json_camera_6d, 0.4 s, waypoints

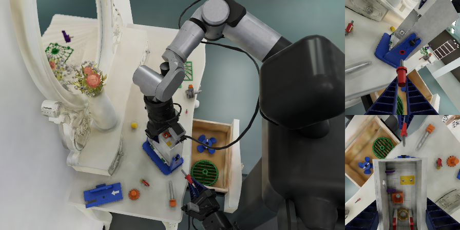R -26 80 1049, 15 64 76, -78 55 -31, 65. L 71 255 1082, -47 -68 57, 59 -72 -37, 16. Camera 1124, 0 -49 -87
{"right": {"position": [-0.026, 0.080, 1.049], "rotation": [0.611, 0.545, -0.574, -0.778, 0.547, -0.309], "gripper": 0.065}, "left": {"position": [0.071, 0.255, 1.082], "rotation": [-0.659, -0.162, -0.734, 0.589, -0.719, -0.370], "gripper": 0.016}}

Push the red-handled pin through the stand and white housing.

{"right": {"position": [-0.025, 0.080, 1.049], "rotation": [0.611, 0.546, -0.574, -0.779, 0.544, -0.312], "gripper": 0.024}, "left": {"position": [0.063, 0.243, 1.088], "rotation": [-0.657, -0.163, -0.736, 0.593, -0.715, -0.371], "gripper": 0.000}}
